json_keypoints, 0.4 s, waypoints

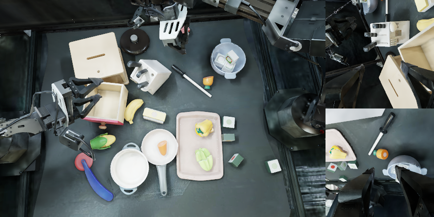R 224 -105 162, -28 -27 -92, 93 -31 -19, 32. L 102 142 181, 46 -78 -43, -29 33 -90, 60. Camera -97 -12 714, 24 -3 -97, -9 -100 1
{"right": {"points": [257.0, -73.2, 273.1, 199.9, -97.4, 167.2, 248.0, -113.2, 157.4]}, "left": {"points": [47.1, 235.2, 232.6, 90.7, 154.8, 145.3, 113.7, 128.8, 217.2]}}

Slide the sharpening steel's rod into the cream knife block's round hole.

{"right": {"points": [298.5, -102.1, 172.5, 222.9, -85.6, 77.0, 259.0, -118.0, 57.3]}, "left": {"points": [47.1, 235.2, 232.8, 90.8, 154.7, 145.5, 113.6, 128.7, 217.4]}}
